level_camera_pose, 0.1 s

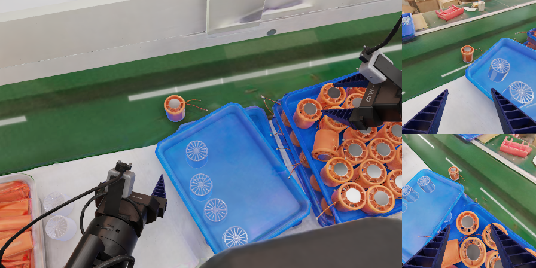R 270 629 334, -66 66 36, 47 -1 88, 69. L -121 706 193, 21 50 84, 97 0 -24, 73. Camera 885, 0 93 37, 100 0 0
R568657334434566536547499588069 L470677298521550584597500476073

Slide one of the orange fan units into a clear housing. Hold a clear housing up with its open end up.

R567661333435571528539500592068 L484682302526548584595500470072
